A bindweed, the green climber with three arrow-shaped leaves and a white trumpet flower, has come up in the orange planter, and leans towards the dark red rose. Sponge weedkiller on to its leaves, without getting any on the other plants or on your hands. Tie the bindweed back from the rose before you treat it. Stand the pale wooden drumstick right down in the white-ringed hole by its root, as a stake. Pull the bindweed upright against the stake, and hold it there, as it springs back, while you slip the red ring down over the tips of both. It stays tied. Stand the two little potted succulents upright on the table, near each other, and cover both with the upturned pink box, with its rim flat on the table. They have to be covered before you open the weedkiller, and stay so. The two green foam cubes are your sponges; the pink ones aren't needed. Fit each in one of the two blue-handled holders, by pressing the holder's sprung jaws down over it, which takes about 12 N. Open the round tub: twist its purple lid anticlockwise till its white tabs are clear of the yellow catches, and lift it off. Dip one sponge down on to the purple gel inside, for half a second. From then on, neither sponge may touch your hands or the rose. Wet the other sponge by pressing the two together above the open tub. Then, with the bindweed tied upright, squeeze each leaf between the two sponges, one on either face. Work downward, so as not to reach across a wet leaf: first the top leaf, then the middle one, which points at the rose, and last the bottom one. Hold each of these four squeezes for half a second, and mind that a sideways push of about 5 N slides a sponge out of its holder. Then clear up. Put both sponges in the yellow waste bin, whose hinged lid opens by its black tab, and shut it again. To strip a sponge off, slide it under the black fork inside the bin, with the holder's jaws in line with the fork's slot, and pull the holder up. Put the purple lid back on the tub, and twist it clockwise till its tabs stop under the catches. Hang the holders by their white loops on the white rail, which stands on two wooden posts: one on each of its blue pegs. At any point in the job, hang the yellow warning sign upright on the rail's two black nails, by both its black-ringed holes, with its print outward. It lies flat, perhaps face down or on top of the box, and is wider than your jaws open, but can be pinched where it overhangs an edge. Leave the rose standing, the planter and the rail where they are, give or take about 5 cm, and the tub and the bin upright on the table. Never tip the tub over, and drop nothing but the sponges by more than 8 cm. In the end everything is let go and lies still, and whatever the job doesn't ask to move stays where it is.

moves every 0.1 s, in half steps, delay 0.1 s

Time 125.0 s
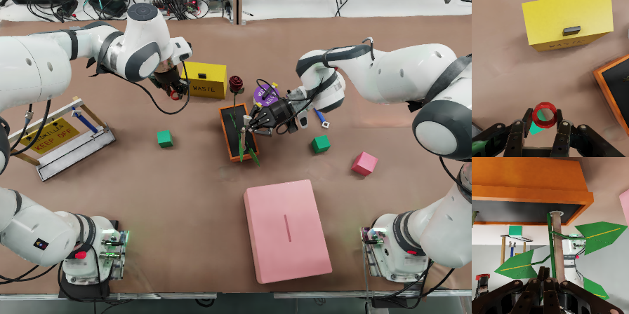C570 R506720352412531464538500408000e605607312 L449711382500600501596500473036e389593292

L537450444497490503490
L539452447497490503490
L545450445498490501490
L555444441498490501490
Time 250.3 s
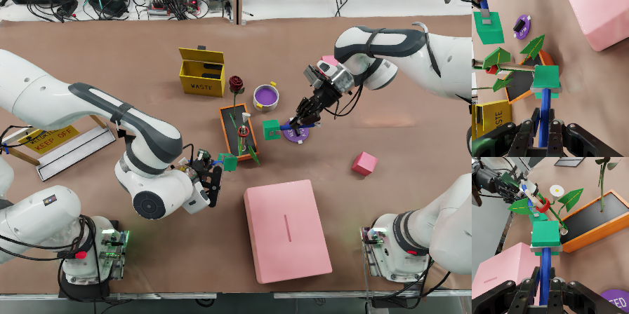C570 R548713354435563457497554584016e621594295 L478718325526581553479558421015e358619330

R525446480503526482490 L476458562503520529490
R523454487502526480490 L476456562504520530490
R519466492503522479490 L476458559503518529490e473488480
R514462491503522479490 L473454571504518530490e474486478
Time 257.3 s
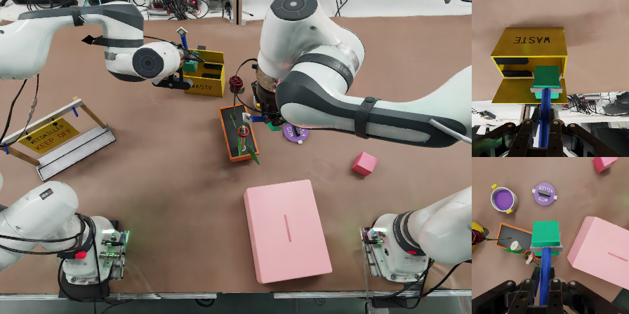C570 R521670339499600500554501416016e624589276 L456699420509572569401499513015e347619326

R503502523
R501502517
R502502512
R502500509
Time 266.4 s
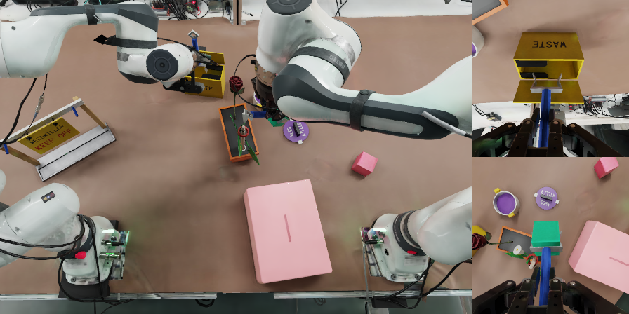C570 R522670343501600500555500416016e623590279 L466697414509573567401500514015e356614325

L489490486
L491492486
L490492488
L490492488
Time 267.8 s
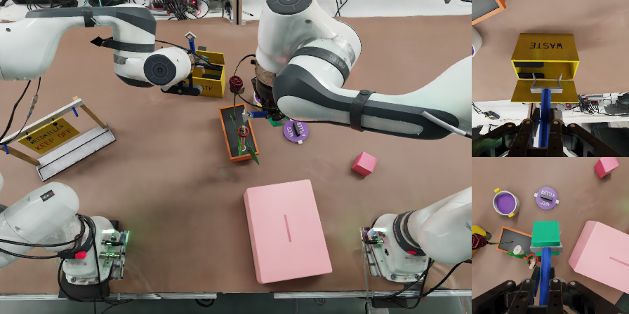C570 R522670343501600500555500416016e623589279 L464696412508572569401499512015e356611322

L503498503
L503498503
L504498502
L504498502
L504498502
L503500503
L503500503
L503500503
L503498503e501502502
L506498501504500499490e505496496
L506496498506500498490e510486490
L508496494512500495490e518476478
L507494489516500494490e529462466
L503496485521500493490e539450453
L499500480522500495490e548440439
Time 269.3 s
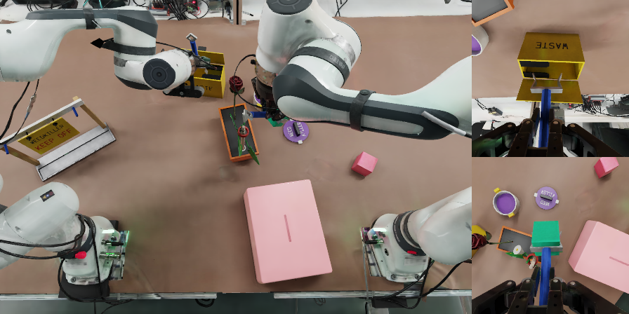C570 R522670343501600500555500416016e623589279 L467695410511570570401503512015e357609320

L494506474525500495490e559434428
L487512469525500495490e571432416
L479518463522502495490e580430405
L470528457517502496490e589432398
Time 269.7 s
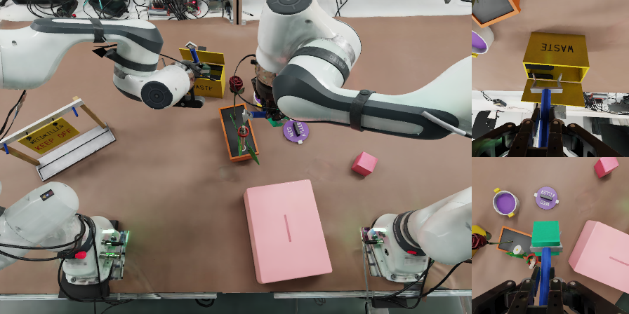C570 R522670343501600500555500416016e623589279 L467698405515564575401508512015e363602312

L456536453513500497490e597438389
L444544451510498497490e608444382
L430550446507498499490e614454377
L412554443501494502490e620464372
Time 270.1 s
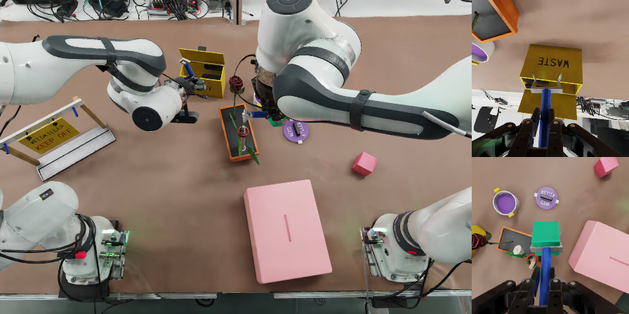C570 R522670343501600500555500416016e623589279 L461706396517562577401512512015e374594299

L393554440498490504490e625476368
L379550439497486505490e628488366
L368544438495482507490e631502366
L350544435492476509490e633514369
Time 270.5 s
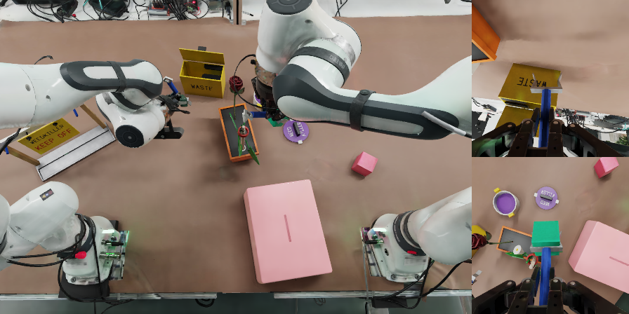C570 R522670343501600500555500416016e623589279 L445717386513566574401514505015e388590284

L339536434490472513490e631528373
L332522434490468513490e625538378
L330508436493464514490e618548385
L331496437496460514490e608554392
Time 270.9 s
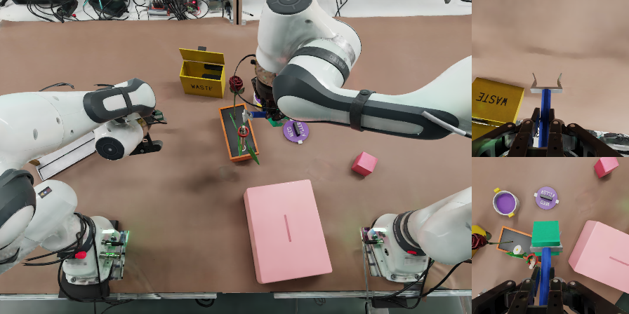C570 R522670343501600500555500416016e623589279 L419726374498573568401510487015e404593269

L338484436499458514490e597558401
L350476437499460514490e587560410
L362468440500462513490e574560420
L380464446502466512490e565558431
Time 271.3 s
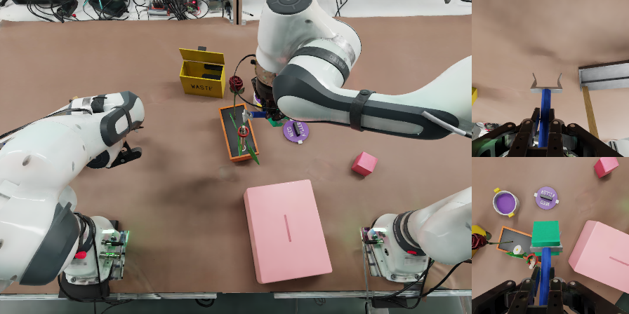C570 R522670343501600500555500416016e623589279 L394727363479576561407504463015e418600257

L399464453505470512490e552552441
L421464461505476509490e542546450
L443468472505482509490e531536459
L464472485504492507490e517524470
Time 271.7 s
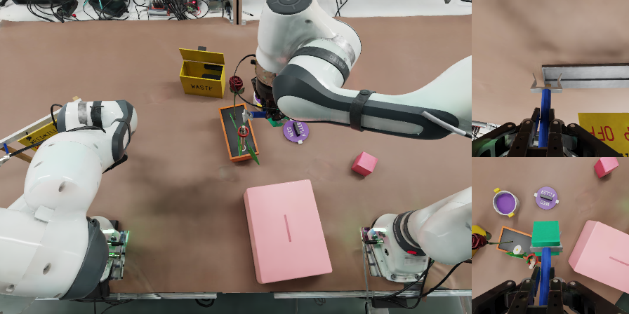C570 R522670343501600500555500416016e623589279 L377725354464575556416500445015e426607251

L487478497e506512479
L504484505
L512488508501508502490
L515490509498508501490
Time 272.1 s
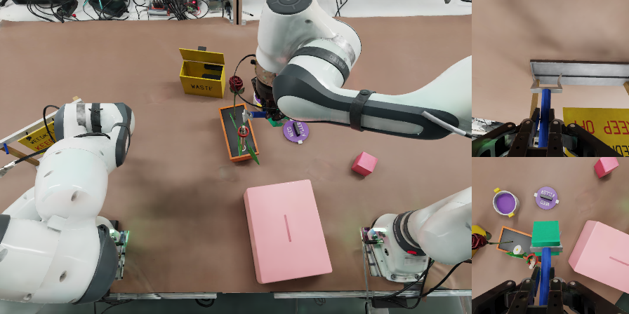C570 R522670343501600500555500416016e623589279 L372723352459573555420500441015e429610248

L515490509498508501490
L515490509498508501490
L513488510500510503490
L515488511500510503490
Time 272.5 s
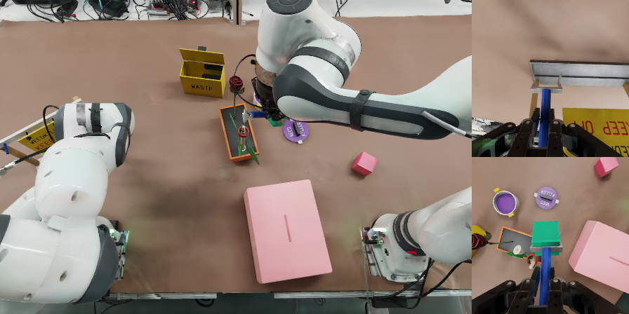C570 R522670343501600500555500416016e623589279 L372723351459573554420500440015e429610248

L516490510500508500490
L517490512500508500490
L517490512500508500490
L517490512500508500490
L517490512500508500490
L517490512500508500490
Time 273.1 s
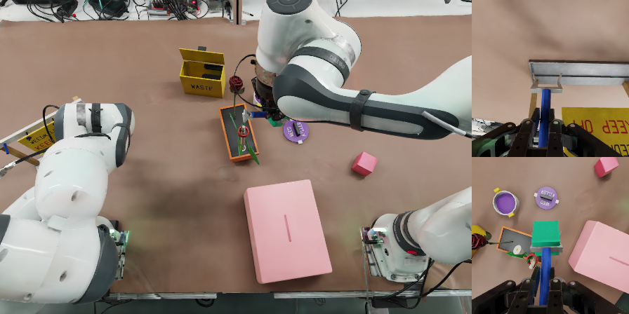C570 R522670343501600500555500416016e623589279 L372723351459573554419499441015e429610248

L519492510502508499490
L516494507
L513498503
L508500501
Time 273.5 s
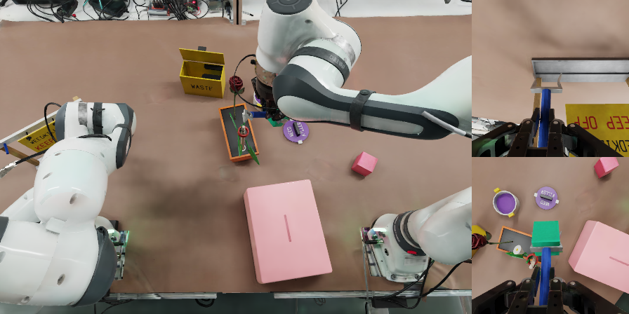C570 R522670343501600500555500416016e623589279 L373722353460573556418499443015e428610247

L506502501
L504502499
L503502500
L503502500
L504502499
L504504499
L504504499
L504504499
L499510506
L496516511
L493522516
L491528518
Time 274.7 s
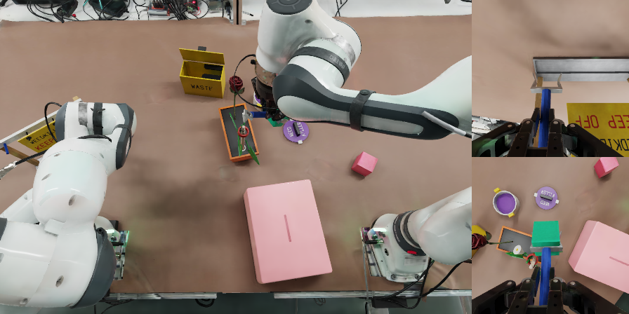C570 R522670343501600500555500416016e623589279 L373721354460572557418499443015e428610247

L491532515
L496534514
L500536516496502495490
L503536516496502495490
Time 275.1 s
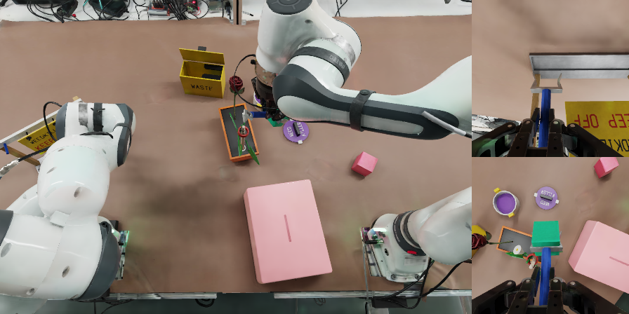C570 R522670343501600500555500416016e623589279 L370722355458571557418498443015e429610250

L506534513495502494490
L509530511496502493490
L512524508496502493490
L514522507496502493490
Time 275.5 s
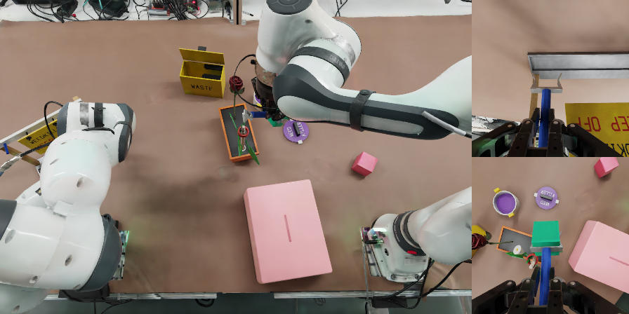C570 R522670343501600500555500416016e623589279 L369724356458570557418498443015e430610253

L512522505496502493490
L512520505496502493490
L512520505496502493490
L512520505496502493490
L511520507498502494490
L511520507498502494490
L509520505496502495490
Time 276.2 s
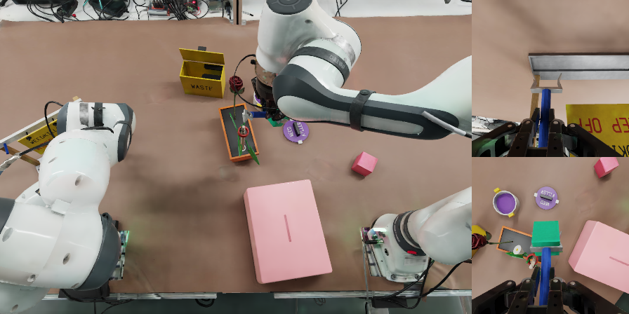C570 R522670343501600500555500416016e623589279 L370724357459571557418498443015e429609254

L509518505496502495490
L510516502496502495490
L510516502
L508516501
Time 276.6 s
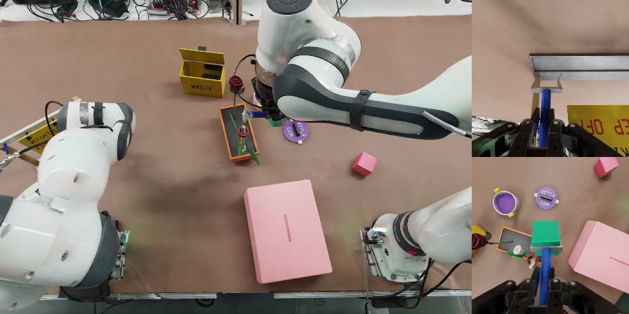C570 R522670343501600500555500416016e623589279 L370725357459571557418499443015e429609255

L508516501
L507516502
L507516502
L507516502
L507516502
L507514502
L506514501
L506510501
L504508502
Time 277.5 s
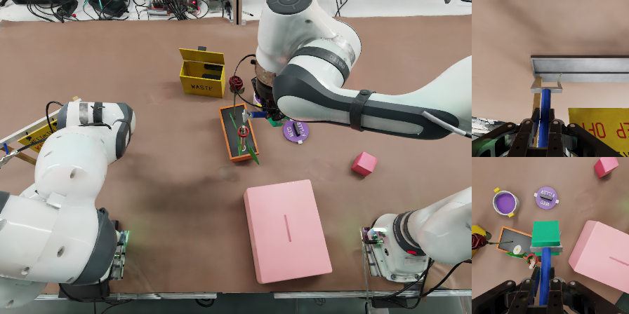C570 R522670343501600500555500416016e623589279 L370726357460572557418500443015e428608256

L503504500
L503504500
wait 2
L503504503
L501506504
L498506510
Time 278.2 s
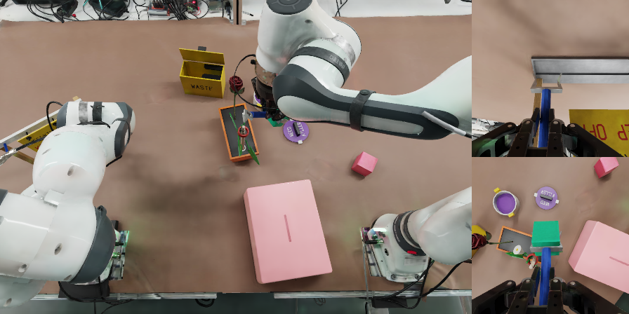C570 R522670343501600500555500416016e623589279 L371726357461572557418500443015e427607257

L495506512
L493506516
L491506518
L495506512
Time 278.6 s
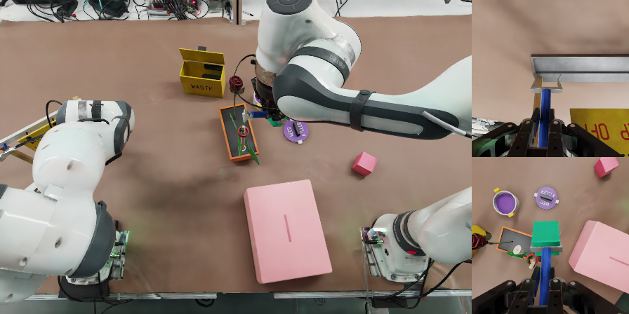C570 R522670343501600500555500416016e623589279 L370727359460572557418499443015e427607259

L495506512
L495506512
L496504511
L498504507
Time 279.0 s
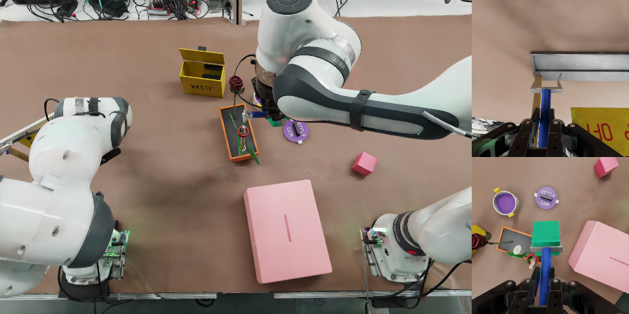C570 R522670343501600500555500416016e623589279 L369727361460572557418500443015e426605262

L500504503e486488509
Le488490505
hold
hold
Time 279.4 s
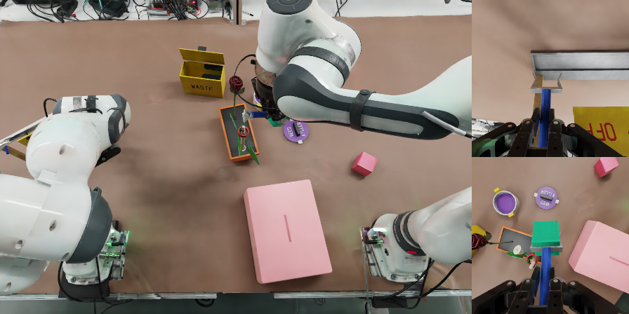C570 R522670343501600500555500416016e623589279 L369727362461572557417499444015e426605263

L497502497
L497502497
L497500497
L496500495
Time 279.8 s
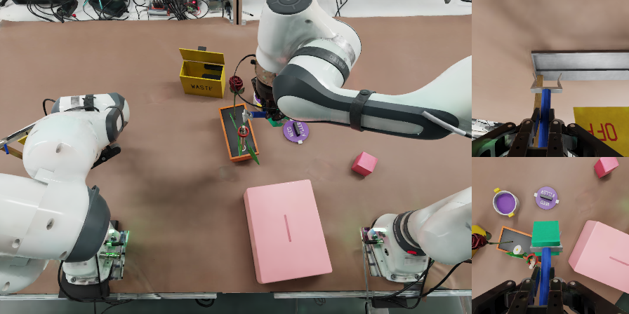C570 R522670343501600500555500416016e623589279 L369727362461573557417499444015e425604264

L497502497
L499502496
L499502496
L499502496
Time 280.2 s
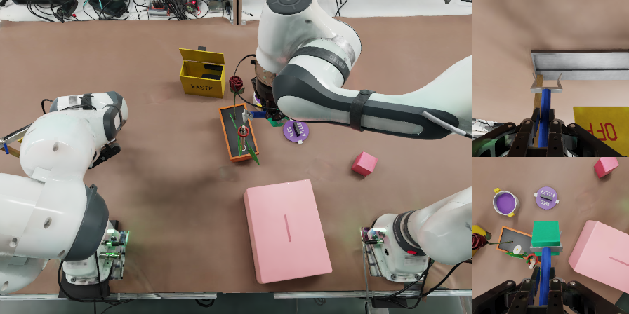C570 R522670343501600500555500416016e623589279 L368727362461573557417499444015e425604264

L499502496
L499502496
L499502496
L499502496
L499502496
L499502496
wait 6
L503502500500500500523
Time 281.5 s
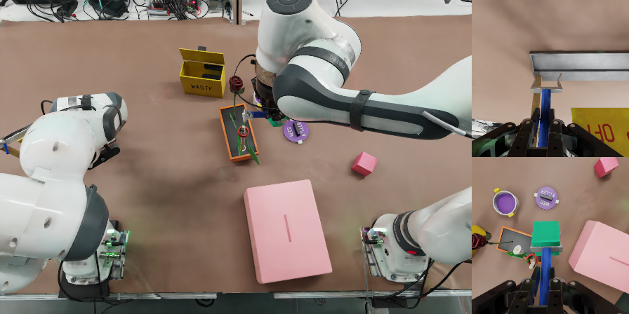C570 R522670343501600500555500416016e623589279 L368728361461573556417499443015e425604264

L503504500500500500523
L503504500500500500523
L502504499500500500515
L502504499
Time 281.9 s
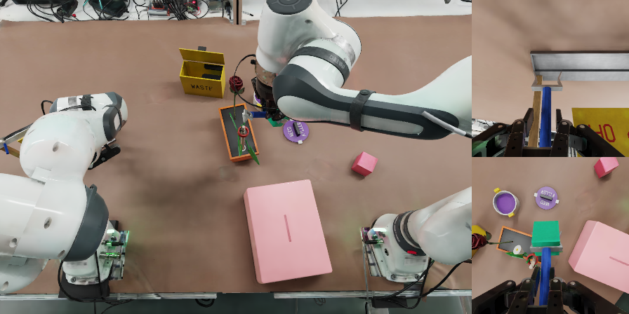C570 R522670343501600500555500416016e623589279 L368728362461573557418500443036e425604264

L502504499
L502504499
L502504499
L502504499
L502504499
L502504499
hold
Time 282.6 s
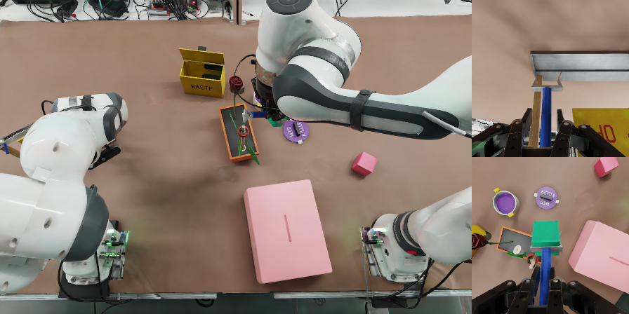C570 R522670343501600500555500416016e623589279 L368728361461573557417499444038e425604264

hold
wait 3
L505484488
L513468479
L524448467
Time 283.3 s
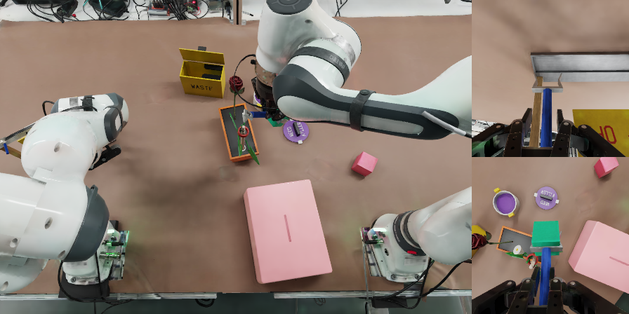C570 R522670343501600500555500416016e623589279 L369728361461573556417499444038e425604263

L533428462
L549414462505500506500
L559404464508500509500
L561416473510498512500
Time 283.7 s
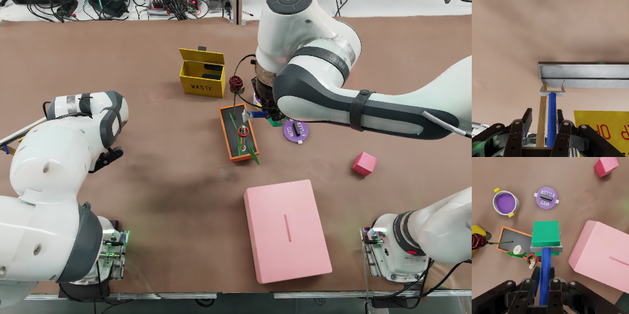C570 R522670343501600500555500416016e623589279 L376724355465577553417501444038e424605254

L555430485513498513500
L546444493513496513500
L533458496512496511500
L526466497510496510500
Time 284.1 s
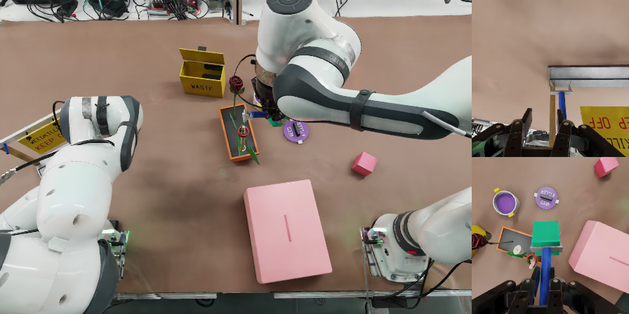C570 R522670343501600500555500416016e623589279 L385718352465576554416500445038e429613242

L522470498509496508500
L520472496508496506500
L520472496508496506500
L520472496508496506500
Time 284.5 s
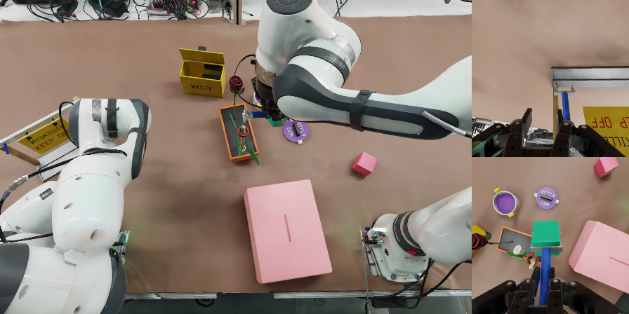C570 R522670343501600500555500416016e623589279 L389718351464575555417500445038e432617239

L522472498508496506500e518542465
L517472499508496506500e514538467
L510470500508498509500
L502468499506498511500
